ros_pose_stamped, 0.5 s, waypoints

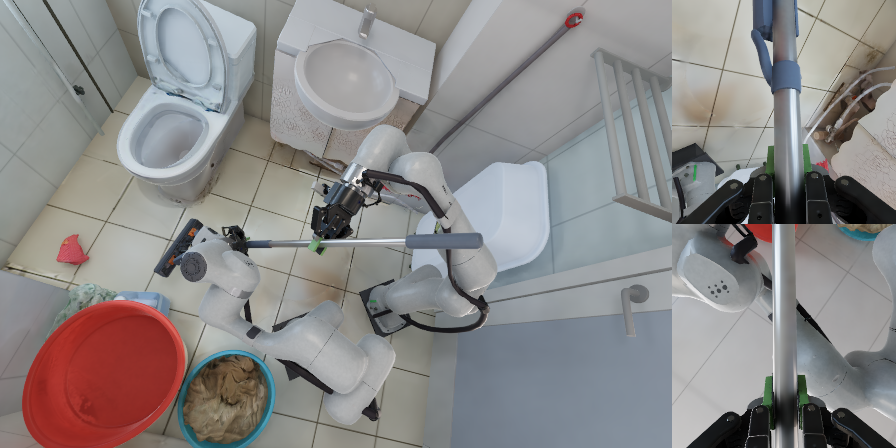R 188 210 876, -56 72 -41, -42 -67 -61, 21. L 344 345 569, 32 -41 -85, 92 -11 39, 21. Camera 27 414 1599, 26 -34 -90, -37 -90 24
right_pose: {position: {x: 0.1875, y: 0.2096, z: 0.8762}, orientation: {x: -0.837, y: 0.076, z: 0.369, w: 0.396}}
right_gripper: {position: 0.0212}
left_pose: {position: {x: 0.3436, y: 0.3454, z: 0.5687}, orientation: {x: 0.743, y: 0.612, z: -0.010, w: 0.270}}
left_gripper: {position: 0.0213}

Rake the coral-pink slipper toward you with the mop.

right_pose: {position: {x: 0.1948, y: 0.2146, z: 0.8021}, orientation: {x: -0.839, y: -0.002, z: 0.332, w: 0.431}}
right_gripper: {position: 0.0000}
left_pose: {position: {x: 0.3833, y: 0.4010, z: 0.5491}, orientation: {x: 0.735, y: 0.610, z: 0.099, w: 0.279}}
left_gripper: {position: 0.0000}
